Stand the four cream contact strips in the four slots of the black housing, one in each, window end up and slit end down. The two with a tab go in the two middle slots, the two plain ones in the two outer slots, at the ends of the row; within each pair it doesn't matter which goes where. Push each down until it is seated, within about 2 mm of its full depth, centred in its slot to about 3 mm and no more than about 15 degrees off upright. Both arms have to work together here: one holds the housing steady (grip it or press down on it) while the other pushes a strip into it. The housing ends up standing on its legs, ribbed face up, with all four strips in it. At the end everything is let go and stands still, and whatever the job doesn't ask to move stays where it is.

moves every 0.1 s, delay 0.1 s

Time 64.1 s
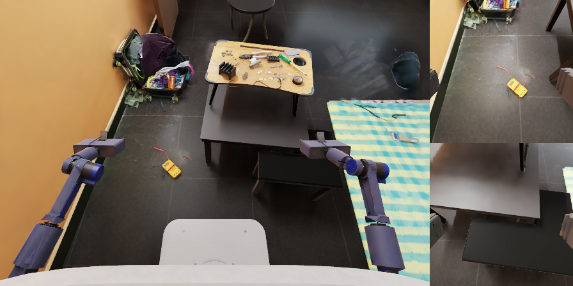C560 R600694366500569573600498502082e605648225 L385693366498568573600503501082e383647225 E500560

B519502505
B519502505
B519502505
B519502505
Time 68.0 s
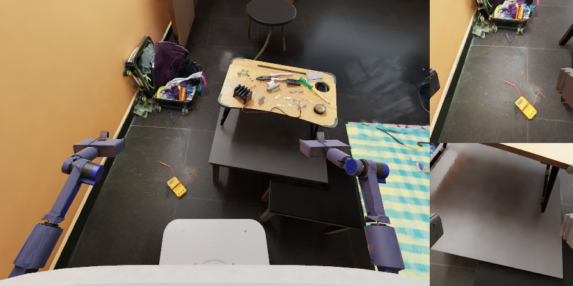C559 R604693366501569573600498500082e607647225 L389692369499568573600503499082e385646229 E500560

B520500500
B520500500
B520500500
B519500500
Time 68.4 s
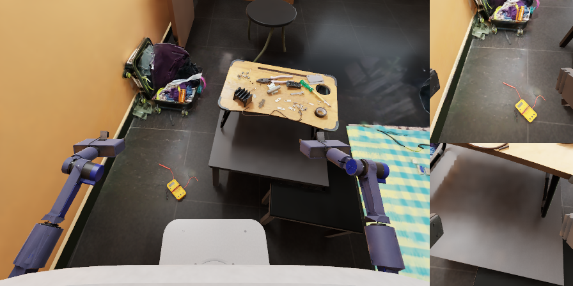C560 R602696362500569573600498502082e607650221 L387695362498568573600503500082e385649221 E500560

B519500500
B519500500
B519500500
B519500500
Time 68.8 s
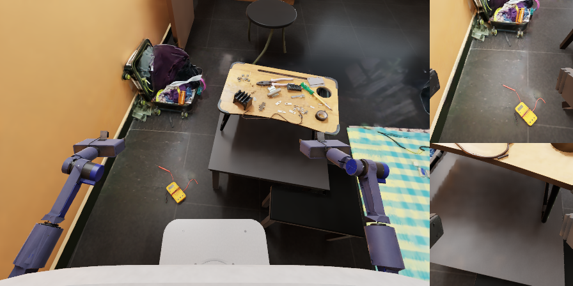C560 R606693367499569573600498503082e612647227 L391692366497568573600503501082e391646225 E500560

B519500500
B519500500
B519500500
B519500500
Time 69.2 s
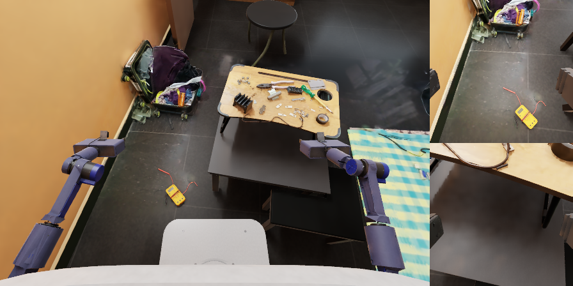C560 R605692365500569573600498502082e609646225 L390691366498568573600503500082e387645226 E500560

B520500500
B520500500
B520500500
B519500500
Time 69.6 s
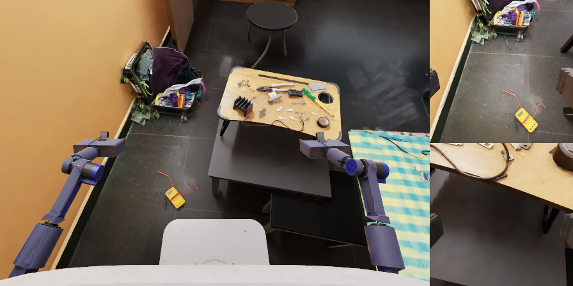C560 R605694365500569573600498502082e611647224 L390692365497568573600503501082e389647224 E500560

B519500500
B519500500
B519500499
B519500499
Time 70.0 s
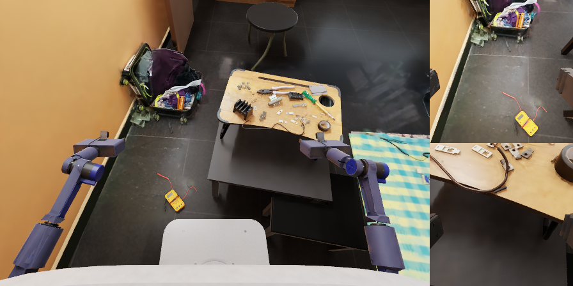C560 R605692367501569573600498501082e608646226 L390691369498568573600503499082e387645228 E500560

B519500500
B519500500
B520500500
B520500500
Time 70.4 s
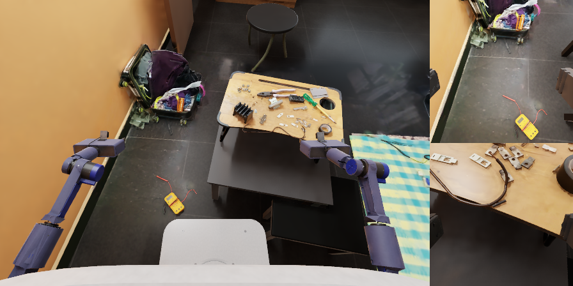C560 R606692366500569573600498501082e610646225 L391691367498568573600503500082e388645226 E500560

B520500500
B519500500
B519500500
B519500500
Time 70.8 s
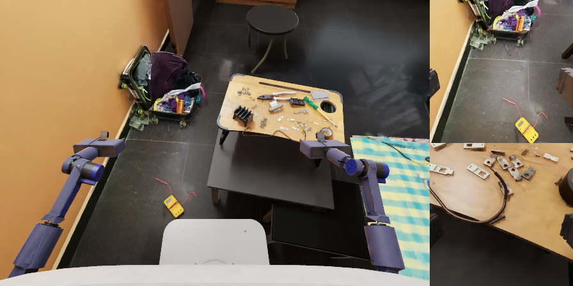C560 R606692365500569573600498502082e611646224 L391691365498568573600503500082e390645224 E500560

B519500500
B520500500
B520500500
B519500500
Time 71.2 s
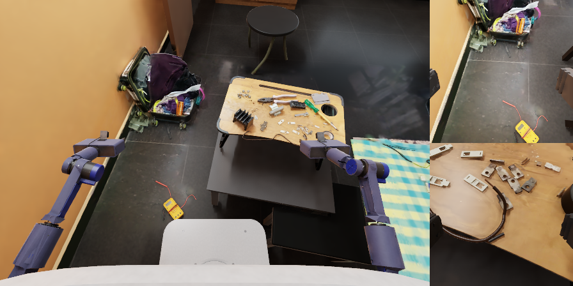C560 R608694365500569573600498501082e612648224 L393693367498568573600503500082e390647226 E500560

B519500500
B519500500
B519500500
B519500500
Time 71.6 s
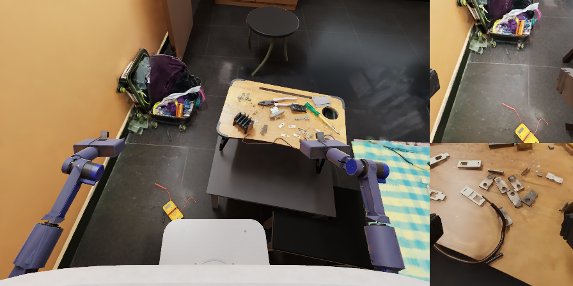C560 R604697367500569573600498502082e609651227 L389696367498568573600503500082e387650226 E500560

B519500500
B519500500
B520500500
B520500500
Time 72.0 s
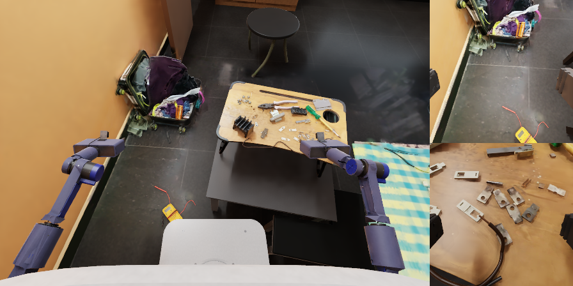C560 R606691370501569573600498501082e610645229 L391690372498568573600503499082e388644232 E500560

B520500500
B519500500
B514500500
B509500500
